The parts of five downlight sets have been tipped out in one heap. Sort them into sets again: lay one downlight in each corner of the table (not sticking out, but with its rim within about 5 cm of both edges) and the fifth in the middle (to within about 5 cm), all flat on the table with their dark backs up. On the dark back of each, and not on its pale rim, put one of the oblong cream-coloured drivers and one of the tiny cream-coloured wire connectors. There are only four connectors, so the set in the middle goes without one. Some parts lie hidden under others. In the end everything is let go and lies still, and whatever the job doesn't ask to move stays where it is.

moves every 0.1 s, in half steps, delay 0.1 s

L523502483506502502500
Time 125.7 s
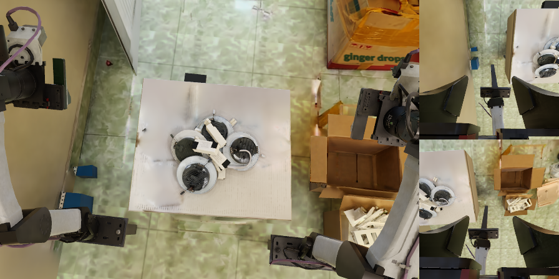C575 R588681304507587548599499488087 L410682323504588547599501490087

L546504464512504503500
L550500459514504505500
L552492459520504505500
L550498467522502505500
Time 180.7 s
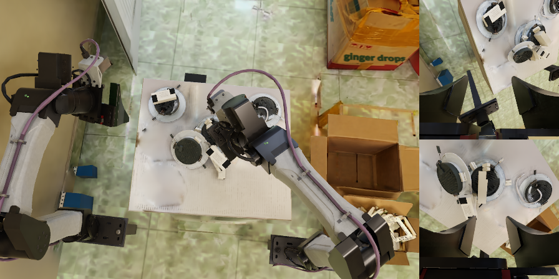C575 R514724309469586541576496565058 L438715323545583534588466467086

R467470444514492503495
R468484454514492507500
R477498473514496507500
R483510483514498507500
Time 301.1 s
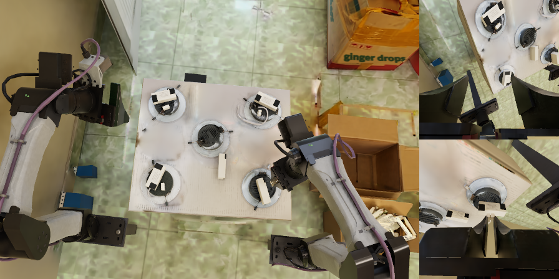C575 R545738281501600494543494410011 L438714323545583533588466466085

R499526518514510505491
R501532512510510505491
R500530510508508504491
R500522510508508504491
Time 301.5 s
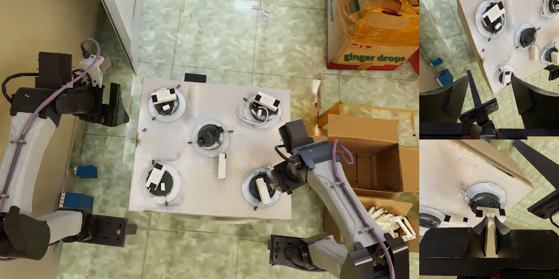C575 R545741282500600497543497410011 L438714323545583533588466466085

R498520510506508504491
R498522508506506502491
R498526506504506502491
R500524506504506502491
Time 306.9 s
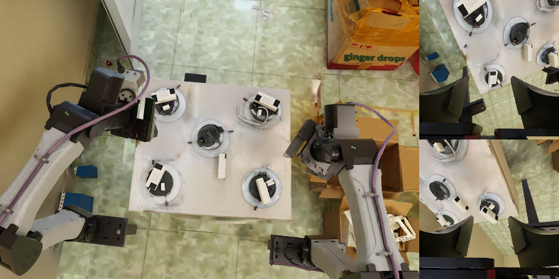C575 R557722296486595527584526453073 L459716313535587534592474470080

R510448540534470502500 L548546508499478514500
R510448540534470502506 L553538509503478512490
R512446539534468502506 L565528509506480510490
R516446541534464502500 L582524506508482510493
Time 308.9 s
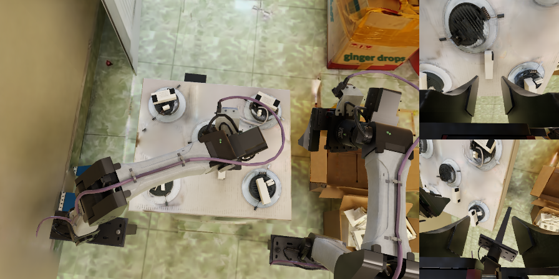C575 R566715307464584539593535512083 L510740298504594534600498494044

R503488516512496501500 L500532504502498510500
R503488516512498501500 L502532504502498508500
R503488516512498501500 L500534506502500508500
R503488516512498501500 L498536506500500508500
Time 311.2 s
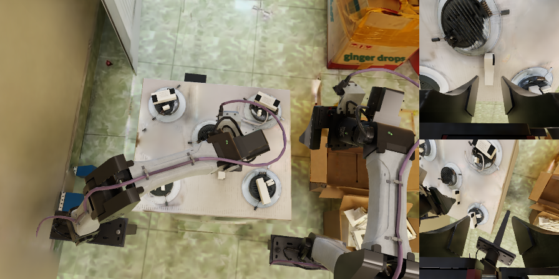C575 R566715309463582543593535515083 L509746298500595532600502495044

hold
hold
hold
hold
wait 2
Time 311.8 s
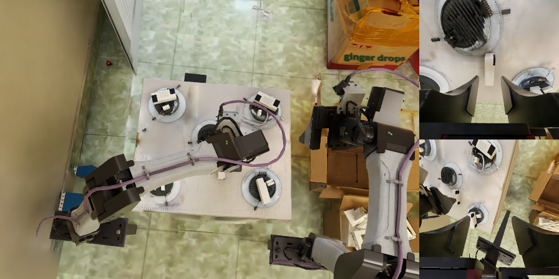C575 R566715309462582543593535515083 L509747298500595532600502495044

hold
hold
L500506500
L500514496
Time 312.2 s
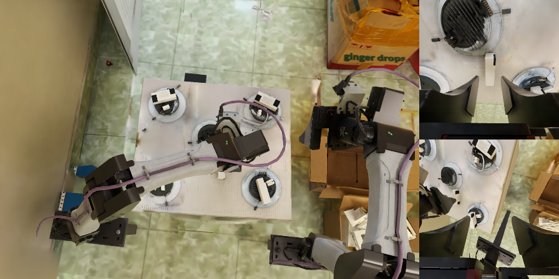C575 R566715309462582543593535515083 L509747298500595532600502494044

L500524498
L502528500502496500500
L506530502
L508534502
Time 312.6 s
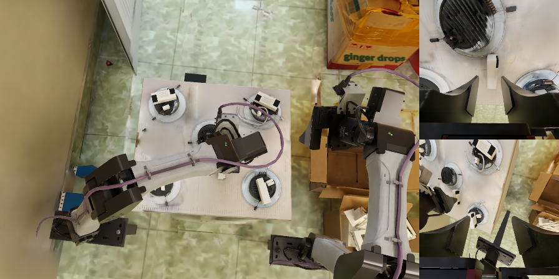C575 R566714309463582543593534515083 L508750298499595533600503494044

L506534500
L504532500
L506522500
L506516500
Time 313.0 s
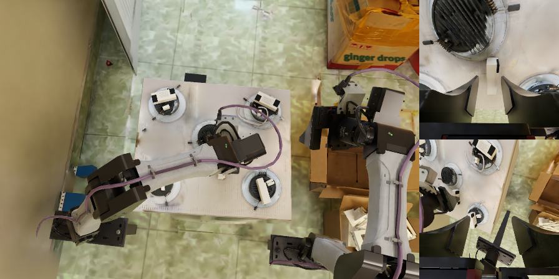C575 R566714309463582543593534515083 L508754298499595533600503494044

L506512500500498498460
L502512500500498500460
L502510498500498500475
L502510498500498500481
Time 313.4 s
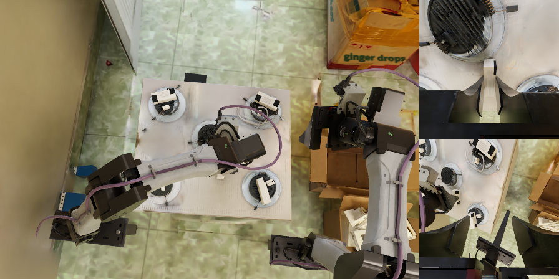C575 R566714309463582543593534515083 L508754298500594533600502494020

L500510498500498502481
L500510498500498502480
L500486496
L498462496
L498430504500500500490
L499398512502502496490
L492378536504514494490
L479368555504526494490
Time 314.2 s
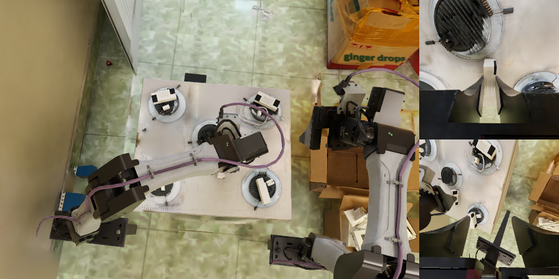C575 R566714309463582543593534515083 L509748299500594533600502492020

L464368580502538496490
L458374590500546496490
L470418582500550494490
L485458569502554494490
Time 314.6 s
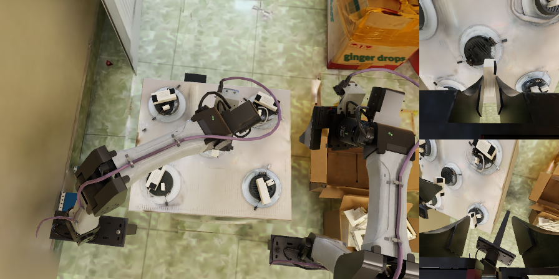C575 R566714309463582543593534515083 L503734316506593535597502477020

L496498536498546494490
L509516516498536492490
L512530503498524492490
L512528501498518492490
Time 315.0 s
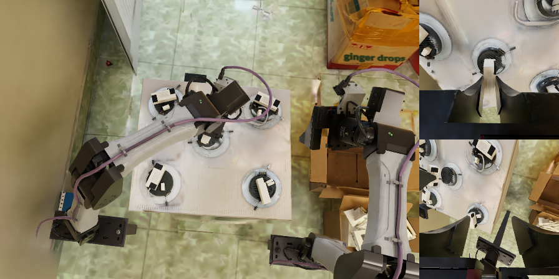C575 R566714309463582543593534515083 L500738319509595531592505460020

L516520505498510490490
L518514507498506490490
L518512507498504490490
L514516505498502492490
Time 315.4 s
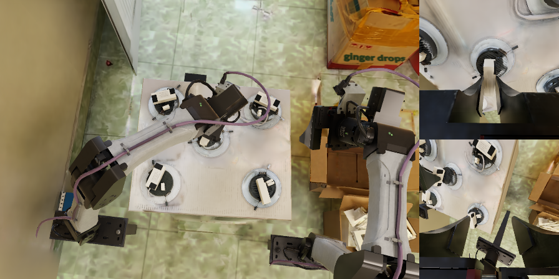C575 R566714309463582543593534515083 L500741320511594531590504456020

L512518501496500494490
L510520502496500494490
L510522502496500496490
L510522502494500496490
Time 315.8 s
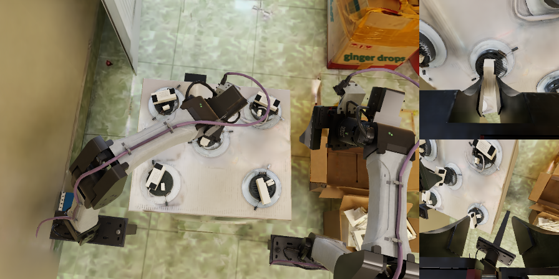C575 R566714309463582543593534515083 L500743319511594531590504456020

L510518502496500496490
L512512501496500494490
L512506501496500494490
L512504501496500494490
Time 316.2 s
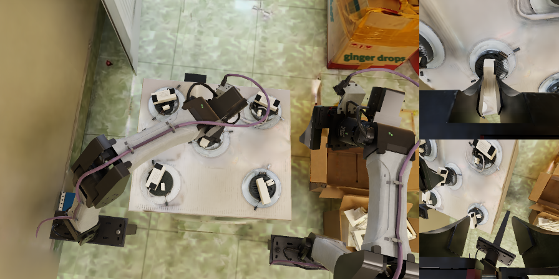C575 R566714309463582543593534515083 L500745319510595531590505456020

L510504502496500494490
L510504502496500494490
L510504502496500494490
L510504502496500494490
L510504502496500494490
L510504502498500494490
L510502502
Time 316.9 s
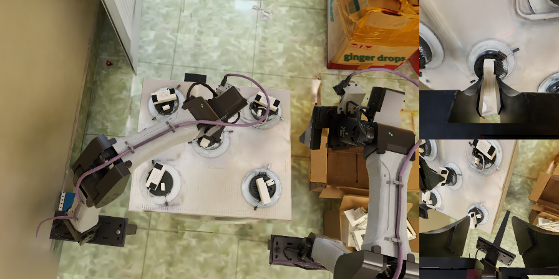C575 R566714309463582543593534515083 L500745319511595529590503456020

L508500502
L504500500
hold
hold
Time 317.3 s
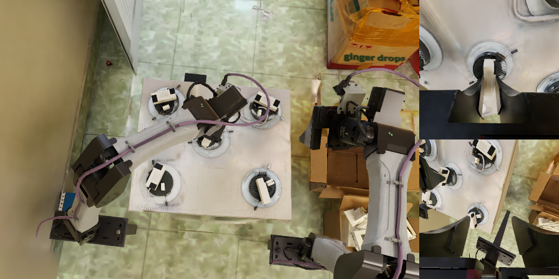C575 R566714309463582543593534515083 L501745320513595530590502456020

hold
L502504502
L500510504500502500490
L500514506
L498518504
L498516502
L500512500
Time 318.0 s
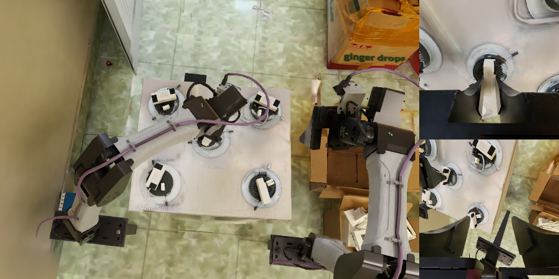C575 R566714309463582543593534515083 L501747321513595530589502455020

L502508502502502500531
L500506500502502500531
L500506500500502500527
hold
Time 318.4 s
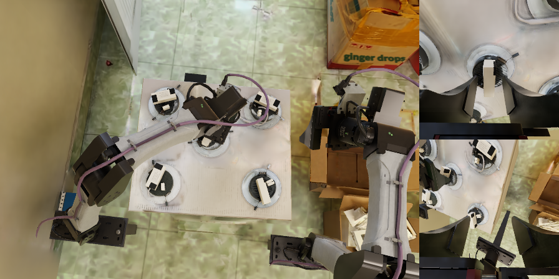C575 R566714309463582543593534515083 L501748321513594530589502455050

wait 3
L498478498
L496454498
L494422498500500498512
L492392498504500496512
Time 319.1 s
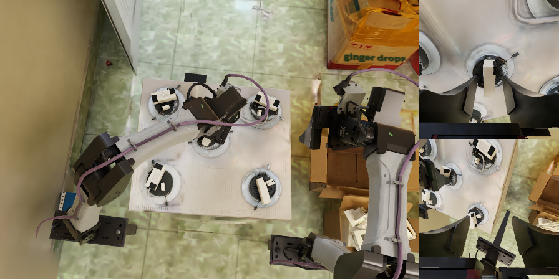C575 R566714309463582543593534515083 L501746321513595530589502454054

L464392498504498490513
L434400495505496484506
L434418493503496486500
L428432496503496486500
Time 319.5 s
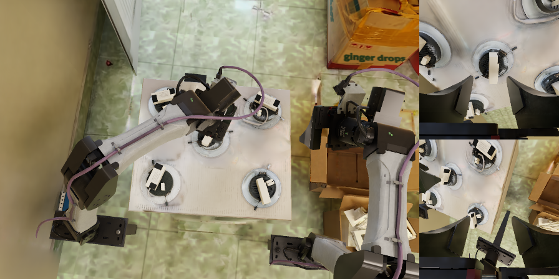C575 R566714309463582543593534515083 L494735322517594531590498457067

L434442495503498484500
L427448492503500484500
L426436498505500480509
L432430503509500476509
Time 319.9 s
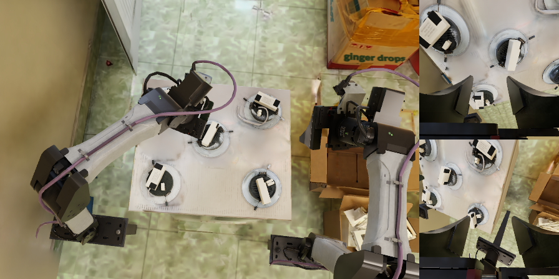C575 R566714309463582543593534515083 L481731321520593530592494460070

L432432499509500476505
L429440491505502480505
L429446483501502482500
L429450475497502484500
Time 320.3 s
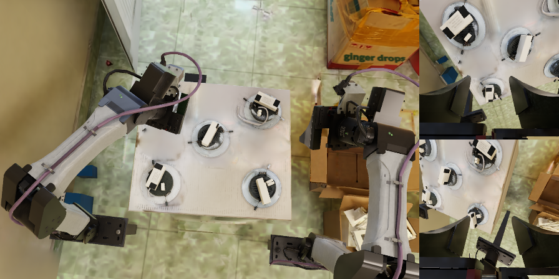C575 R566714309463582543593534515083 L469724323527590533592486463079

L444460471495504488500
L440460469495504488500
L434456469495504486500
L427454472497502484500
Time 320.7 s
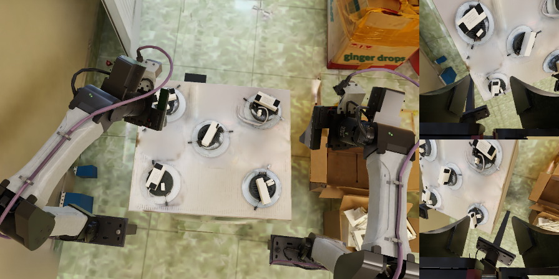C575 R566714309463582543593534515083 L458719323532589532592480466079

L427456476499502484507
L439466477499506484507
L451476478497508484505
L463482478497508486500
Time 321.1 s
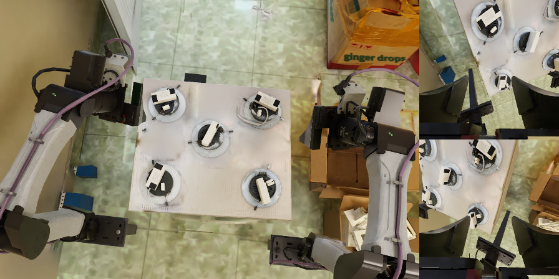C575 R566714309463582543593534515083 L446715324537587534591473469086

L475486477499508488500
L483490477499508488500
L489492479502508490500
L491490480502506490500
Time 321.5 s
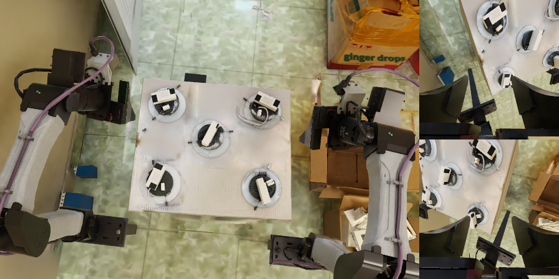C575 R566714309463582543593534515083 L440716325540585533590469469086

L493488482504506492500
L493486486504504492500
L491486486504504492500
L495486488504504492500
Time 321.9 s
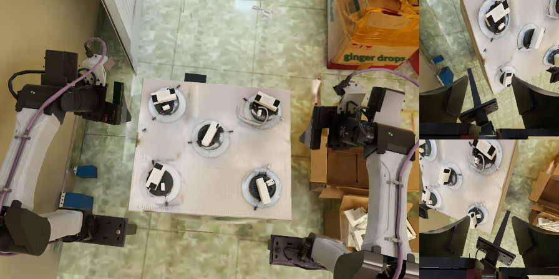C575 R566714309463582543593534515083 L438717325542585533589468469086

L501486486504504494500
L505486486504504494500
L507484486504504496500
L507484486504504496500
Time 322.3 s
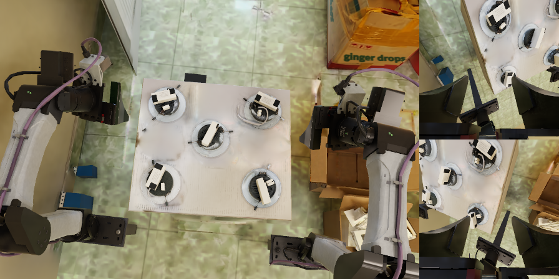C575 R566714309463582543593534515083 L437717324543584532589467469086

L507482488504502496500
L507482488504502496500
L507482488504502496500
L507482488504502496500
L507482488504502496500
L507482488504502496500
L507484488
L505490490
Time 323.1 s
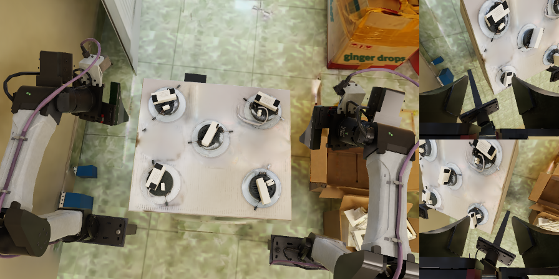C575 R566714309463582543593534515083 L438715324544583534588467467086

L504498490
L504502492
L502502492
L502502494
L502502494
L502502494
L502502494
L502502494
L502502494
L502502494
L502502494
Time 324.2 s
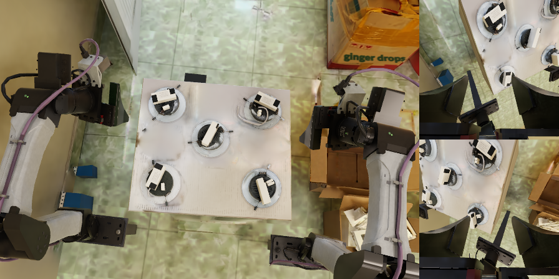C575 R566714309463582543593534515083 L438715323545583534588466467086

L500500496
hold
hold
hold
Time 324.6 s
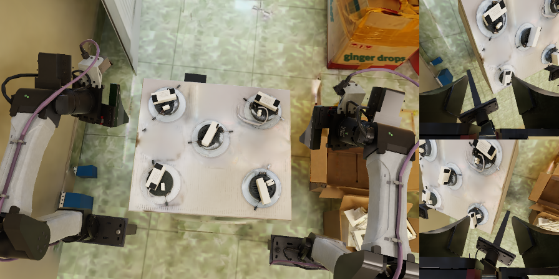C575 R566714309463582543593534515083 L438715323545583533588466467086

hold
hold
hold
hold
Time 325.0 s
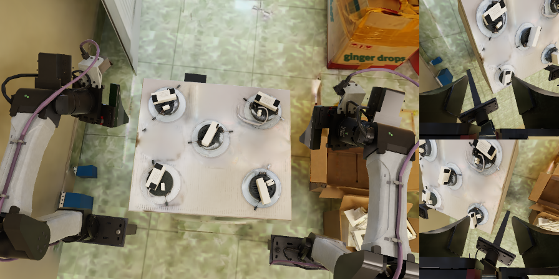C575 R566714309463582543593534515083 L438715323545583533588466467086

hold
hold
hold
hold
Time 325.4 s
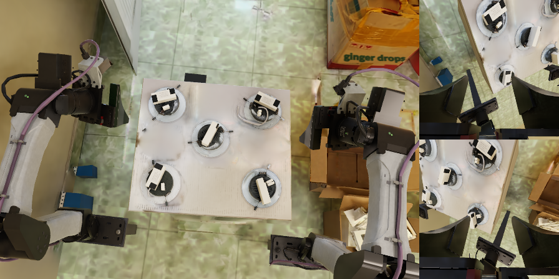C575 R566714309463582543593534515083 L438715323545583533588466467086

hold
hold
hold
hold
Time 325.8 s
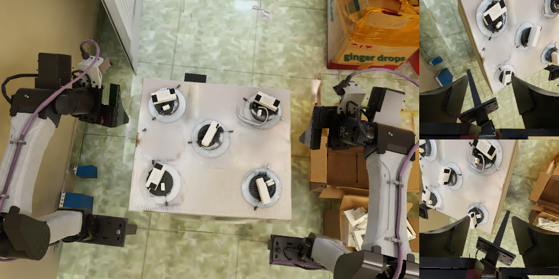C575 R566714309463582543593534515083 L438715323545583533588466467086

done
